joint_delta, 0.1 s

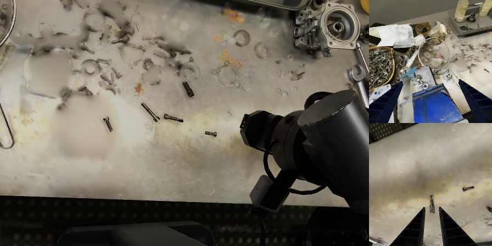R joints -105 -47 104 -143 115 -72 55, 223 -110 32, 12 -4 -99, 35 94 0, 26. L joints 65 49 69 -130 125 52 137, 242 422 228, 76 -30 -58, -38 -93 -2, 103. Camera 156 199 716, 11 -26 -96, -3 -97 26

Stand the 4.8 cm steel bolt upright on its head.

R504503502499506499502499
